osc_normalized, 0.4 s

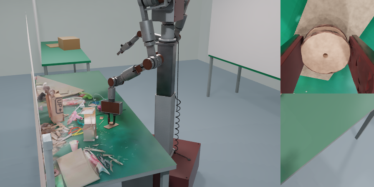R 611 -422 346, 74 1 -68, 2 -100 1, 84. L 267 459 30, -1 12 -99, -100 -2 1, 33. Base. Camera -546 1963 871, 34 -87 -34, -93 -37 0

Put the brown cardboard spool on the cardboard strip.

[0.000, 0.000, 0.000, 0.000, 0.000, 0.000, -1.00, 0.005, 0.000, -0.038, 0.001, 0.000, 0.006, -0.13, 0.000, 0.000, 0.000]
